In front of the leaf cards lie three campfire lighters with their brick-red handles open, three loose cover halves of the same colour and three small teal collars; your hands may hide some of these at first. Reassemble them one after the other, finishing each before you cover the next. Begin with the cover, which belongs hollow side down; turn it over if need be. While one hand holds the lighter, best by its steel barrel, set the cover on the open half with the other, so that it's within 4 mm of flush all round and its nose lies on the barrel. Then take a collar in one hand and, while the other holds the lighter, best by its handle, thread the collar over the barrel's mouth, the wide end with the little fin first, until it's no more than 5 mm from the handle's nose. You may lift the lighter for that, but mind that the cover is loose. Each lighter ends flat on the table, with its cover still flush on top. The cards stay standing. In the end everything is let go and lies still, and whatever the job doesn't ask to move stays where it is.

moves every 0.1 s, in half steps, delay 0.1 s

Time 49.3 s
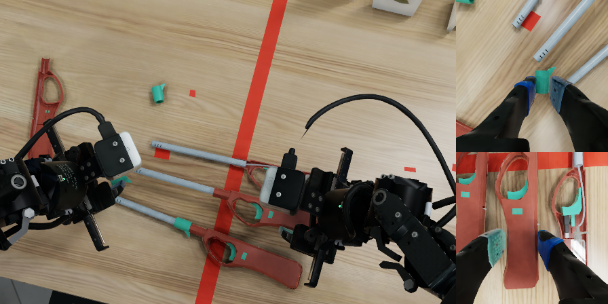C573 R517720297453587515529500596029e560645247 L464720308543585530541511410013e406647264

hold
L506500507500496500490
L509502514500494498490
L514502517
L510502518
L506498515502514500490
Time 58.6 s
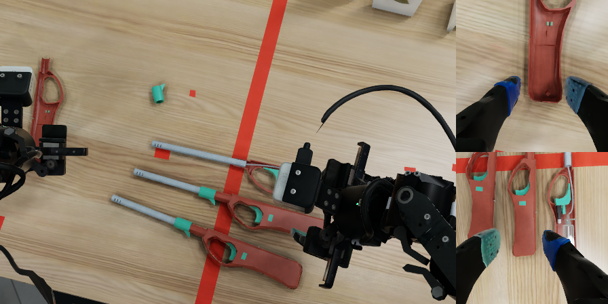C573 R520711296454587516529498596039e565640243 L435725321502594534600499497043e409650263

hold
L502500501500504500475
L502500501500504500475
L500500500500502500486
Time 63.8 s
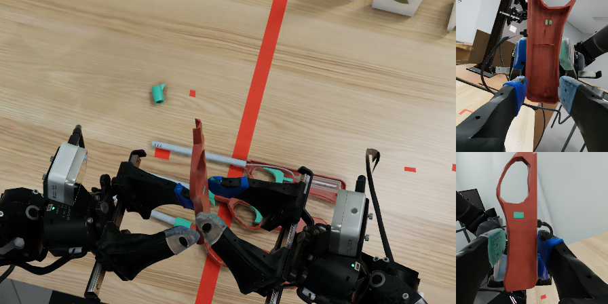C573 R493650288416462540529532590029e566640232 L493658283592460496481466408030e406645266

L500500498498500500515
L500500500500500500511
hold
hold
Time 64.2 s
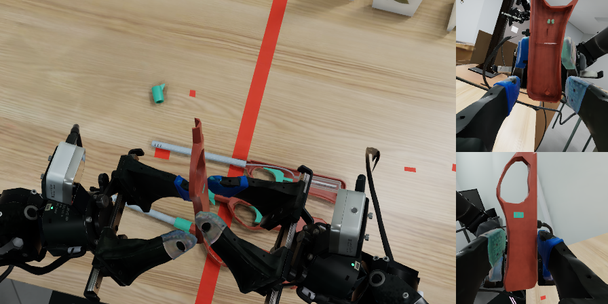C573 R493649288416462540529531591029e566640232 L493658284592461497483466408044e406645266

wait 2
L486508501504502507500
L469516501507502513500
R504506501498498490490 L470532511516506533500
R506508501497496480490 L477544518521510548500
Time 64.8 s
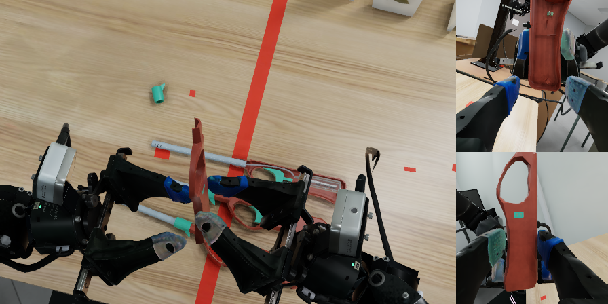C573 R493649288416463539529531591029e567639232 L490661284595469494484468407044e404642267

R518524506499494459490 L484556537527510553500
R525538509498492447490 L490572543527510553500
R539566520499492441490 L498586554529510553479
R547586524500490438490 L503596559529512553479
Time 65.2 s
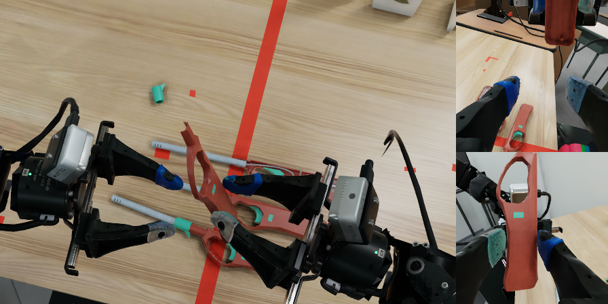C573 R497657289407494535533522592029e570633232 L487676291598513485488481403036e403638272

R555608532500492436490 L510600561526512551488
R560616535498494439490 L509606564527512553500
R556622536497492441490 L509606566527512553500
R554622537497492443490 L511604565527510553500
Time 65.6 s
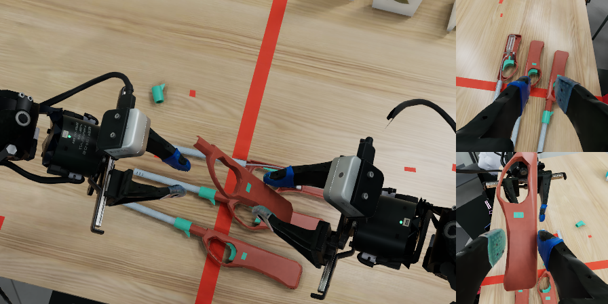C573 R507677295410530531535508593029e570632236 L489695302586547483485492401024e410641279

R553624535497492441490 L509592555526510551500
R553624535496494439490 L509582547526510549500
R545612535497494441490 L506558536519506539500
R536600531497494441490 L505538523515504529500
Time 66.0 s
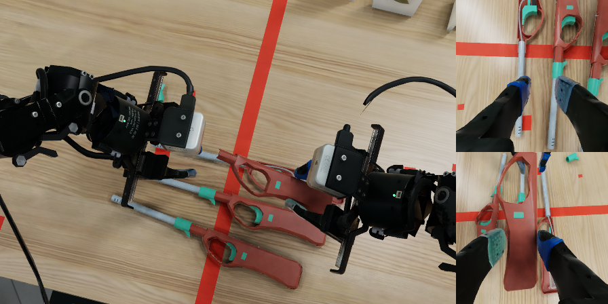C573 R518703303432569525530495595029e566637245 L491714312560579488477503403024e423645286

R524572523497494453490e469530528 L501522514510502518500
R511548514496494466490e473528517 L504512507506502509500
R506526509498500482490 L501506506
R500518502497498488490 L501502504e505510495
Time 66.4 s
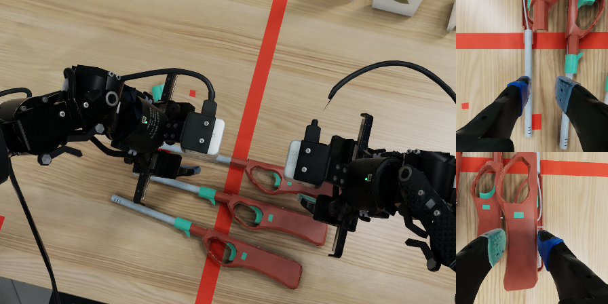C573 R521713307450584522524489596029e562641250 L491718313553584491476505403024e427646287

R504512499498500492490 L503500503e504508493
R500506498 L506498499
R500504498 L503502495
R499504496 L501502498
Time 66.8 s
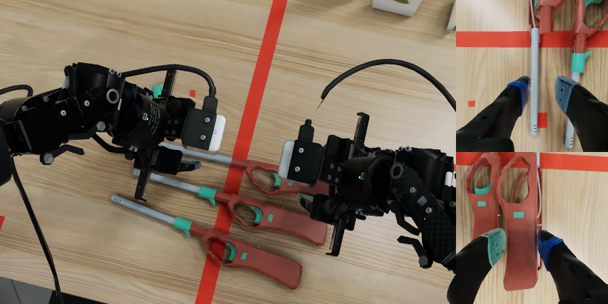C573 R522715307454586522524489596029e561642251 L491717315553584493476507403024e428647287

R501504496
R499504496
hold
hold
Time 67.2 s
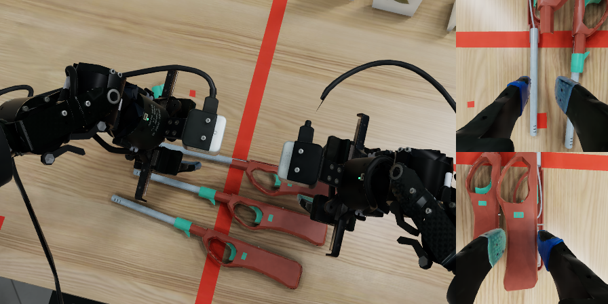C573 R522715307454586521524489596029e561642251 L491718315553585493476507403024e428647287

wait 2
R499504502 L502508501
R500508502 L503516503
R501512504500500502490 L503520503
R502512501 L499522506498500500500
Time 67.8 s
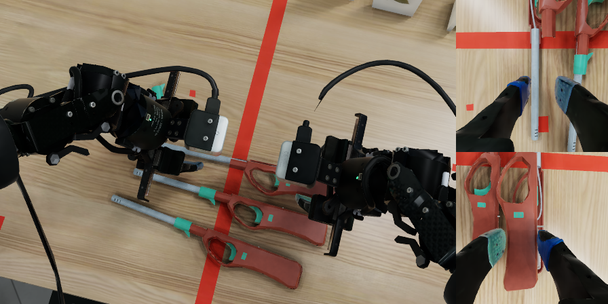C573 R522716307453586522524488596029e560642251 L491720315553585492476506403024e430648287

R503514503 L499518506
R503516503502498500490 L498514509
R503518505 L500512508
R505516505 L502510510
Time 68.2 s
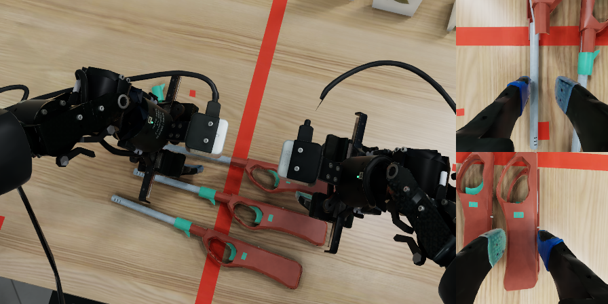C573 R522718308453585523524487596029e559643253 L491723315553584491476505403024e433649287

R505514505 L502510510
R505512505 L500508510
R503506503e491510498 L500504508e507508494
R503502503e495508495 L497502507e503508493
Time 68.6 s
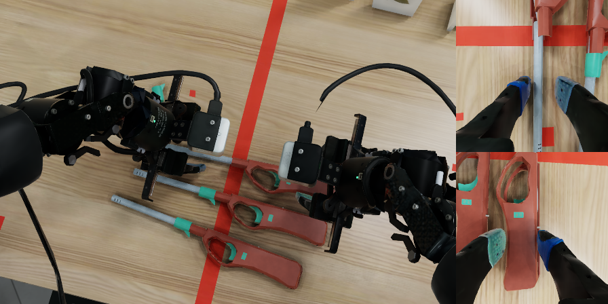C573 R522721309453586522523487597029e557644254 L492725317553584491475505403024e436649287

L500500502500498498476
L500502498500500500475
L500500500500500500488
L500500500500500500492
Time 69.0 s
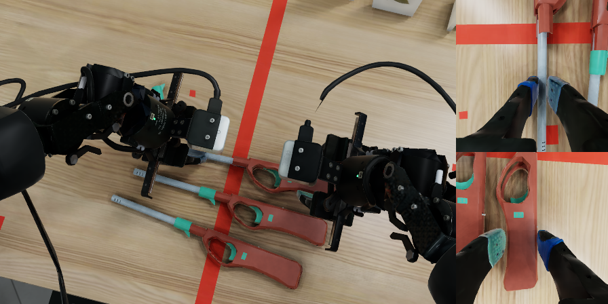C573 R523721309454586523523487596029e556645253 L492725317553584491475506403008e436650287

L500500500500498500492
L500500502500498500492
hold
hold
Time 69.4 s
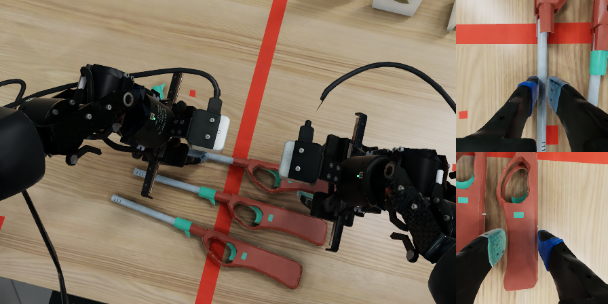C573 R523721309453586523523487596029e556645254 L492725317553584492476506403008e436650287

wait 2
R500506502
R501512504500500498490
R503508503
R503506503
R503506503
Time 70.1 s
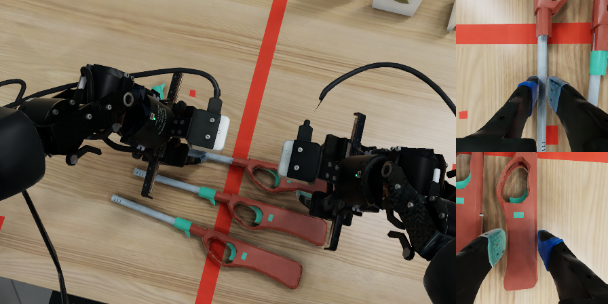C573 R523723310453586522524488596029e555646254 L492725317553584492476506403008e436650287

R503506503
hold
hold
hold
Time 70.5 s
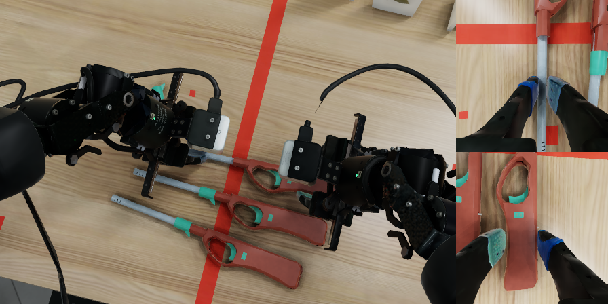C573 R523724310453586522524488596029e555646255 L492725317553584492476506403008e436650287

hold
hold
hold
hold
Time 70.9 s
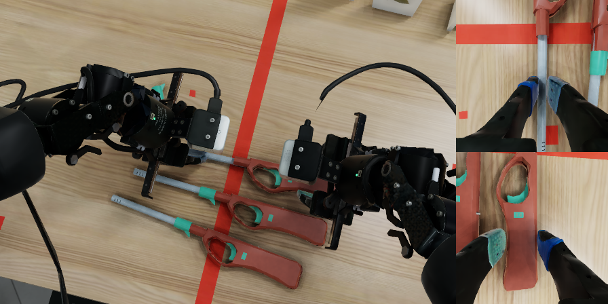C573 R523724310454586522523488596029e555646255 L492725317553584492476506403008e436650287

hold
R500500500500500500514
R500500500500500500511
R500500500500500500507
hold
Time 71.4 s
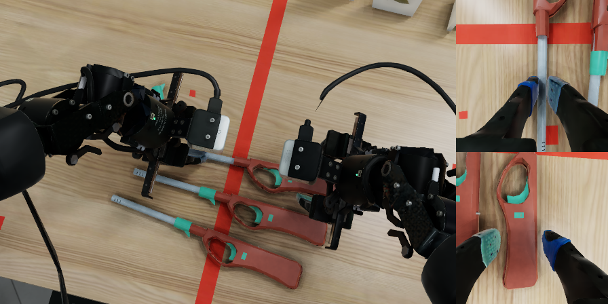C573 R523724310454586522523488596039e555646255 L492725317553584492476506403008e436650287

hold
hold
R500504498
R500508498498500500500
R499512496
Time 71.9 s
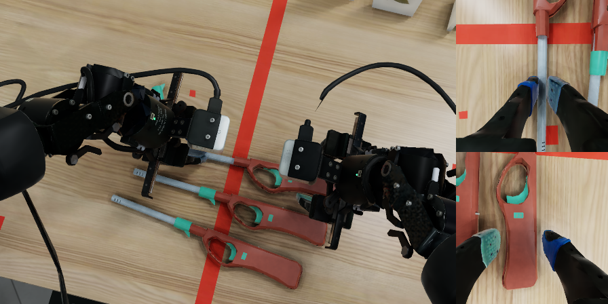C573 R523724310454586522523488596039e554646255 L492725317553584492476506403008e436650287

R501512498496498501500
R501506498
hold
R501500498500500500479
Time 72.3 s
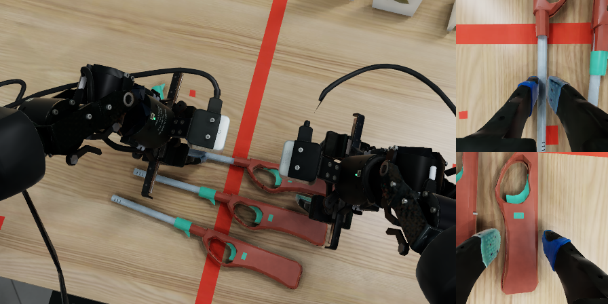C573 R523725310453586521523489597039e553647257 L492725317553584492476506403008e436650287

R501500498500500500479
R501502498498500500487
R500500498498500500489
R502500500500502500489
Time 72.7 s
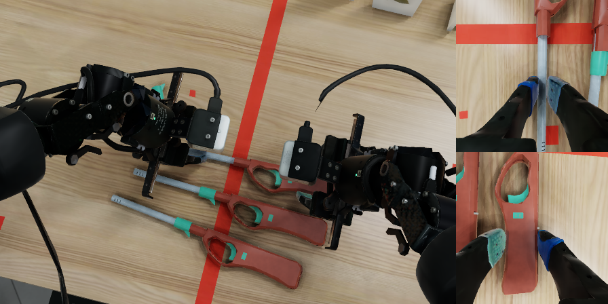C573 R523725310453586521523489597029e553647257 L492725317553584492476506403008e436650287

R500500500500500500489
hold
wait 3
L500498500500500500517
L500500500500500500517
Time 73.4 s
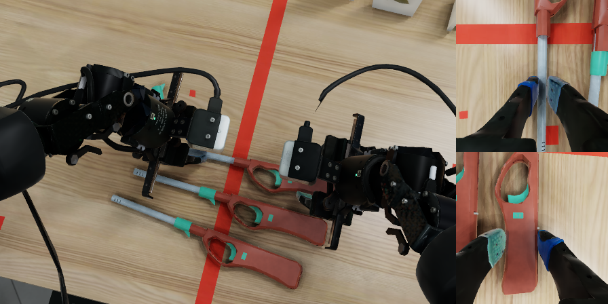C573 R523725310453586521523489597029e553647257 L492725317553584492476506403011e436650287

L498500500500502500513
hold
hold
L499502496
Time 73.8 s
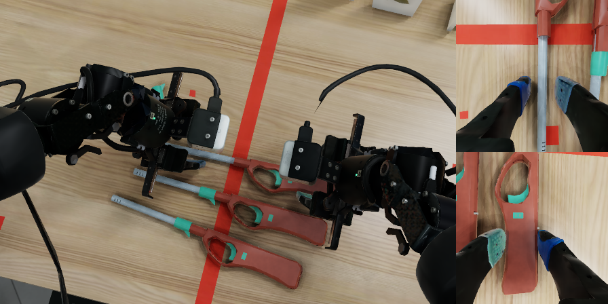C573 R523725310453586521523489597029e553647257 L492725317553584492476506403024e436650287

hold
L498494499500498500500
L494486499
L496482501500496498500
L494482501500494498500
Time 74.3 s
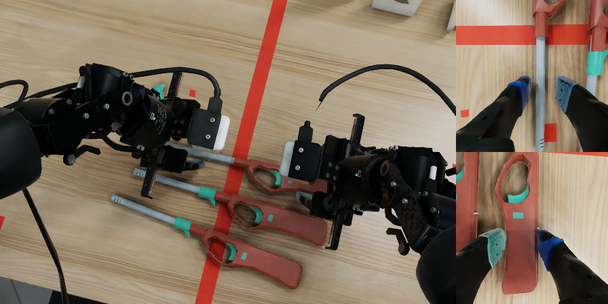C573 R523725310453586521523489597029e553647257 L491723317553585492477506403024e434650286

L500482498
L498482499501496498500
L473460498501472494500
L446438496500450490500
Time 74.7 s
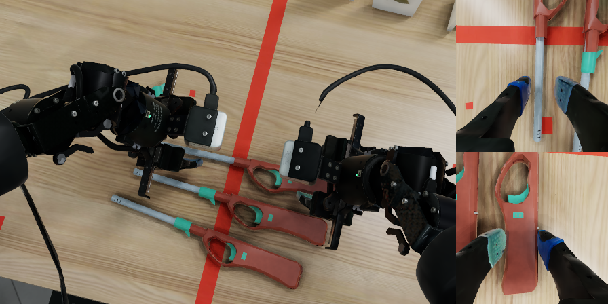C573 R523725310453586521523489597029e553647257 L490720316554584494482505402024e429649285

L412430492500446492521e377458448
L406426483500452490521e385438449
L393434480500456492511
L392440478500456492500
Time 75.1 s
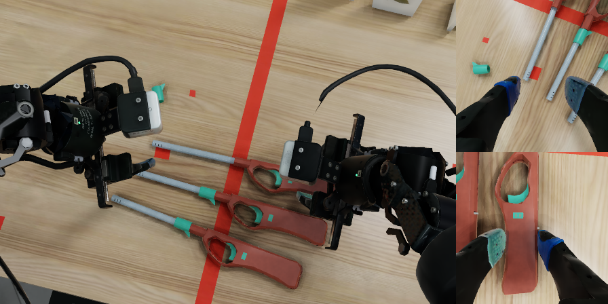C573 R523725310453586521523489597029e553647257 L470706315557580516522504403044e406638273

L395444481500454492500
L399448482498452492500
L425464487498456492500
L453478490499462494500
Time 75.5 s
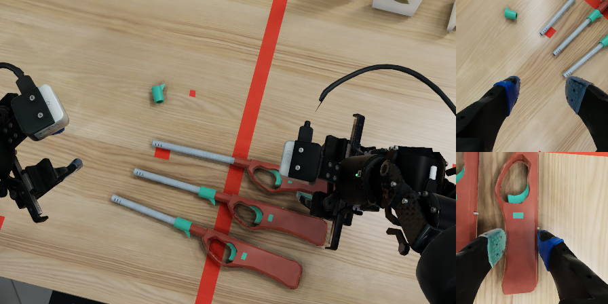C573 R523725310453586521523489597029e553647257 L450696312553577535553501415044e394623264

L480488494499474496500
L489494498500484498500
L496498499500492498500
L496498499
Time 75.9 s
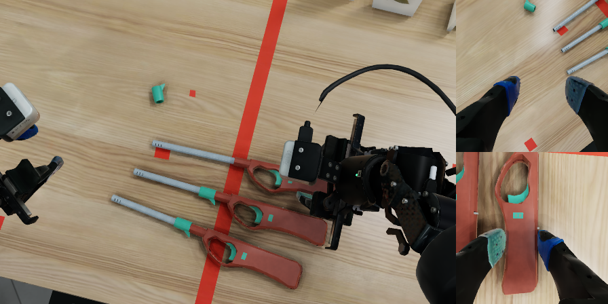C573 R523725310453586521523489597029e553647257 L448694311551576540563499422044e392618263

hold
hold
hold
hold
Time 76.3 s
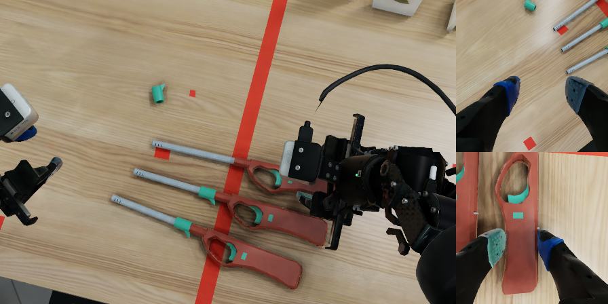C573 R523725310453586521523489597029e553647257 L447694311551576541564499423044e392618263

hold
hold
L505502505500490500500
L510504506498480500500
L529512520492464502500
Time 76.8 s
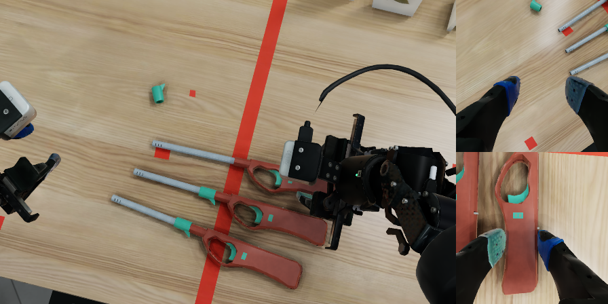C573 R523725310453586521523489597029e553647257 L447694312548576544568500427044e393619263

L545518535490452500500
L571524557493446497480
L578536572492444502480
L586544581492442500489
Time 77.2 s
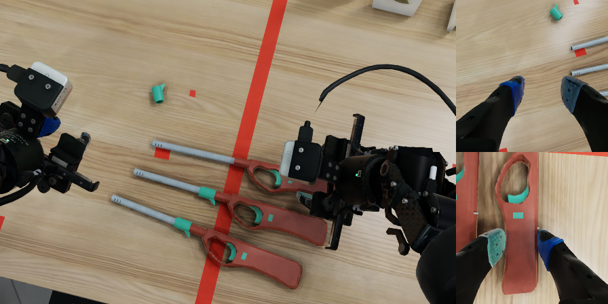C573 R523725310453586521523489597029e553647257 L457701321526581553591497460026e404638267

L583548583492442502500
R500492500 L574556569490444502500e672618491
R502484501 L564562555487442499500
R502476500 L536564522484448500500
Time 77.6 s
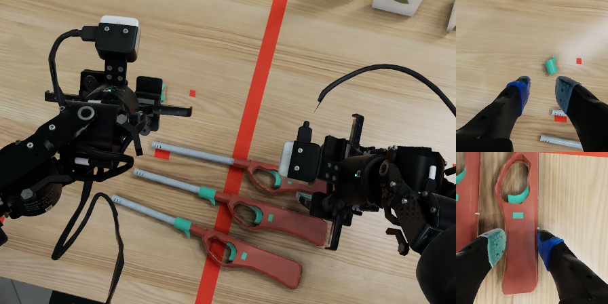C573 R523725309453586519521490597029e554646256 L472710338503582556600497498025e430658270

R503470505e520490487 L521552510486460501500e619516489
R497472507 L510528508494474499500
R497480505 L506520501496484499500
R499490502 L502508501498494500500
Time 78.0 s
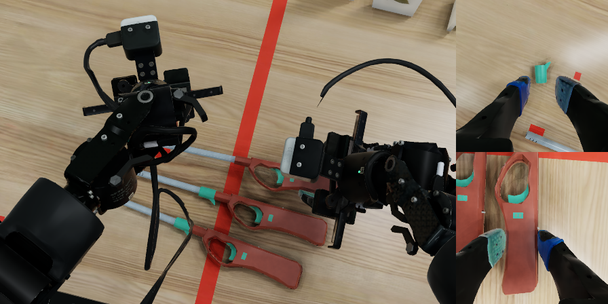C573 R523721310453586520522489597029e556645255 L474718338491586550598499518025e448662268

R502494501 L506502501
R500496502 L507498503
R500496502 L506498501
L506498501
L506498501
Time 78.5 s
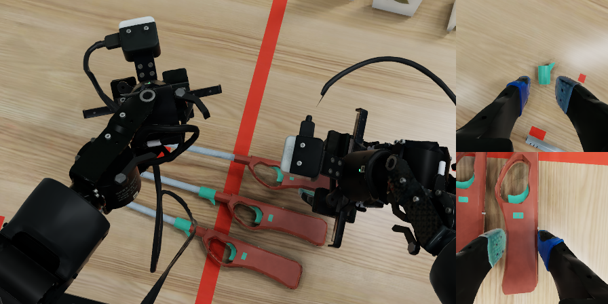C573 R523720310453586520522489597029e556644255 L474718338491586550598500519025e450662268

L507498503
L504498501
hold
hold
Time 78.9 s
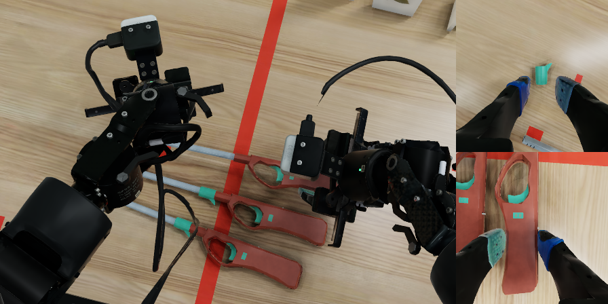C573 R523720310453586520522489597029e557644255 L474718339491586550598499519025e450662268

hold
L500508500
L502514501
L504520501
L504520501
L502522500
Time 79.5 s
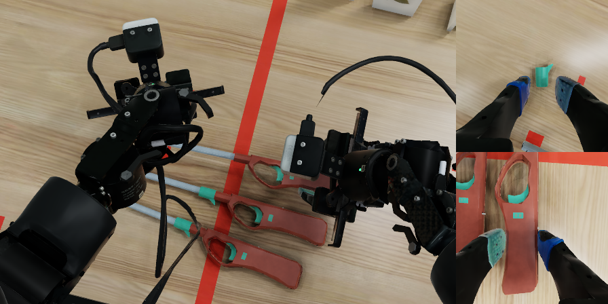C573 R523720310453586520522489597029e557644255 L474721339490586550598500519025e452662269

L502522500
L502518500
L502512500
L502506501
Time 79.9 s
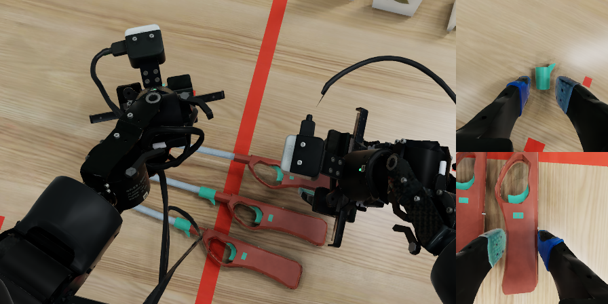C573 R523720310453586520522489597029e557644255 L474724339490586550598500519025e453661269

L504502501
L504500501499500496475
L502500501500500498475
L500500500500500498487
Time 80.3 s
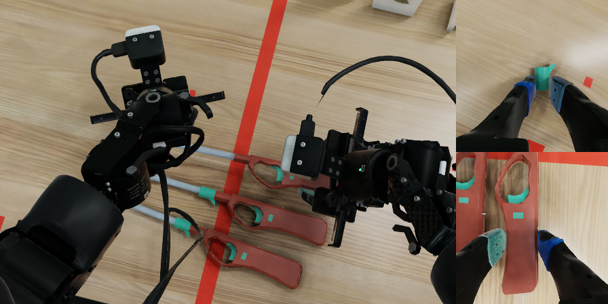C573 R523720310453586520522489597029e557644255 L475725339491586550598499519013e453661269

L500498500500500500487
L500500500500500500487
L496478501
L492456500
L490436500505520503490
L491436488505540505490e444512472
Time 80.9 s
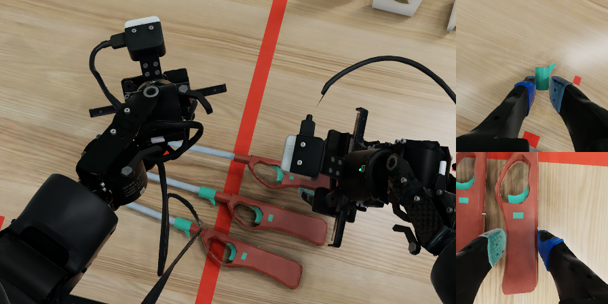C573 R523720310453586520522489597029e557644255 L475719339493586550599498517013e450662268

L488454464505556505490e432514454
L485472446503560503490
L467494430504562507490
L472504422503564505490
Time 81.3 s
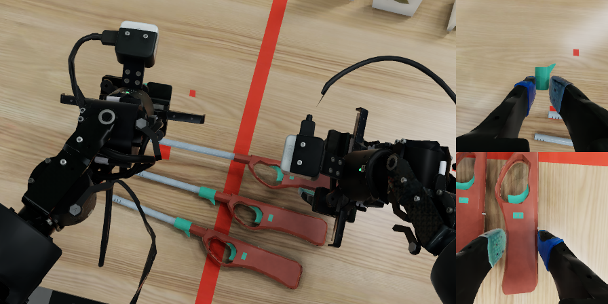C573 R523720310453586520522489597029e557644255 L471711331512585552596503474013e434663260

L471518420503564505490
L474524424503564505490
L479532435502564508490
L484534448502564508490
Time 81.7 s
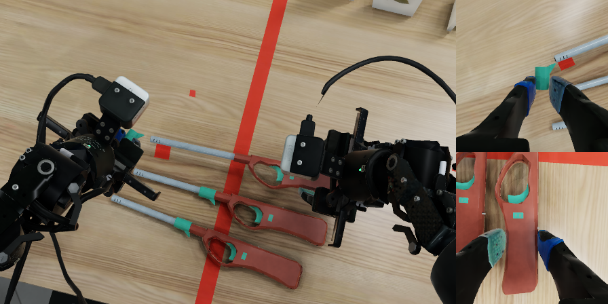C573 R523720310453586520522489597029e557644255 L467715316531584544574508434013e419659254

L495528477502556508490
L498522499502548508490
L513510520503530503490
L513508528501512504490
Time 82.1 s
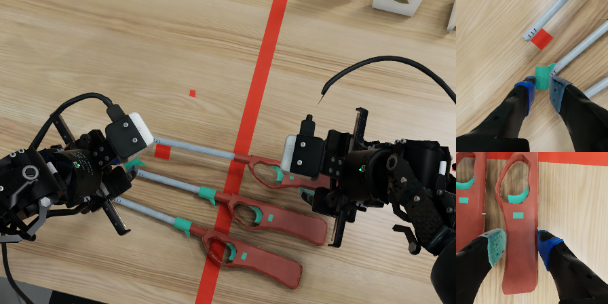C573 R523720310453586520522489597029e557644255 L468719314541585533548511413013e415656257

L513506522
L513504513
L505504505
hold
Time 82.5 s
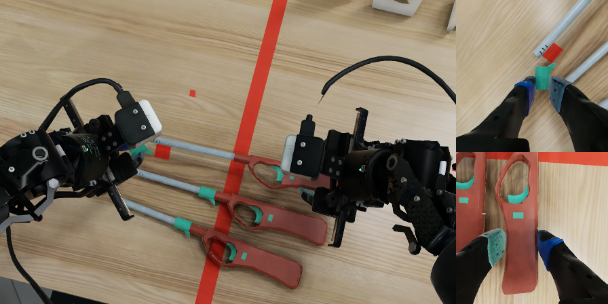C573 R523720310453586520522489597029e557644255 L470720318541585533547511413013e417657260

hold
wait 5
L504502507500498500490
L506502515500494500490
L508502519
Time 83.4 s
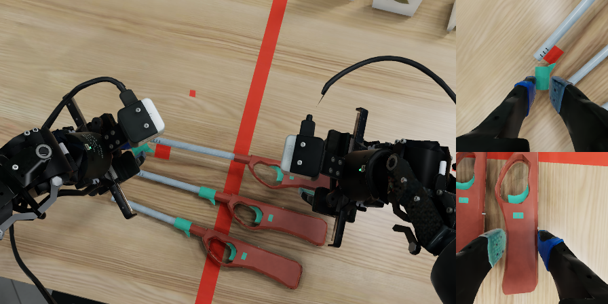C573 R523720310453586520522489597029e557644255 L471720319541585533548511413013e418657261

L508500517
L505500511
L499500506502514500490
L497500507502528500490
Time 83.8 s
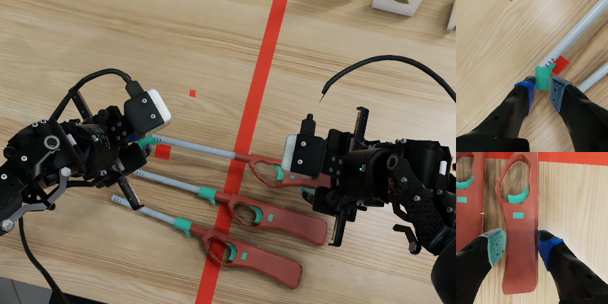C573 R523720310453586521523489597029e557644255 L473720320542585532546510412013e420657263

L494500508502532501490
L492500508502534501490
L494500508500534502490
L496500507500534502490
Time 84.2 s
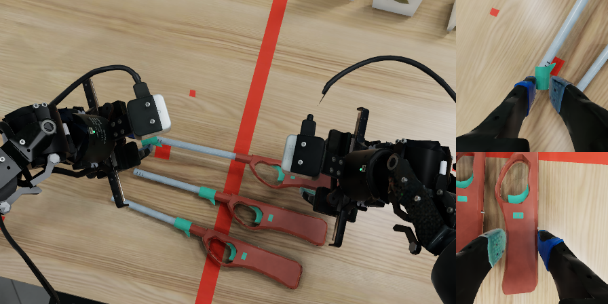C573 R523720310453586521522489597029e557644255 L473720321548585522525511404013e419655268

L499498504502534500490e494472545
L497500505500534500490e495470548
L499500502500534502490
L502498500500532502490
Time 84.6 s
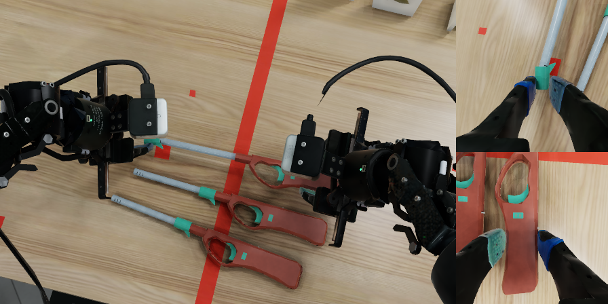C573 R523720310453586520522489597029e557644255 L474720321552585510500512401013e419651276

L500500500500518500490
hold
hold
hold
